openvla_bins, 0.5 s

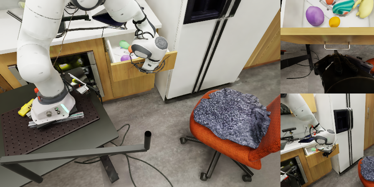R 45 -143 1146, -15 29 94, 95 -23 22, 1. Camera 829, 0 -63 -78

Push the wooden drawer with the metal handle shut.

115 96 154 127 128 128 0
